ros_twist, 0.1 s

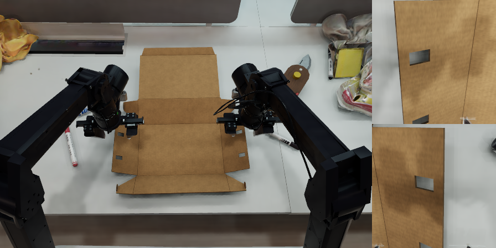R 370 -172 86, 1 1 -100, 3 -100 -1, 55. L 352 183 86, 0 -1 -100, 5 -100 1, 56. Camera -2 -2 848, 46 -1 -89, 1 -100 1

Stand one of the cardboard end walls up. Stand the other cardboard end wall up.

right_twist: {linear: {x: -0.021, y: -0.005, z: -0.001}, angular: {x: 0.06, y: 0.04, z: 0.01}}
right_gripper: {position: 0.056}
left_twist: {linear: {x: -0.017, y: 0.001, z: 0.001}, angular: {x: 0.01, y: 0.05, z: 0.00}}
left_gripper: {position: 0.056}
